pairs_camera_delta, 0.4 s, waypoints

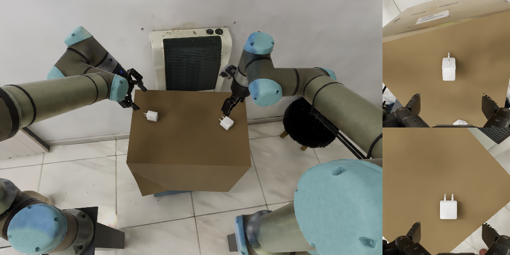R 164 -76 885, -7 48 88, 69 -61 39, 87. L -194 -109 900, 50 53 68, 24 -85 47, 87. Camera 1567, 7 -48 -88

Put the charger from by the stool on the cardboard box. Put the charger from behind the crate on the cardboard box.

done
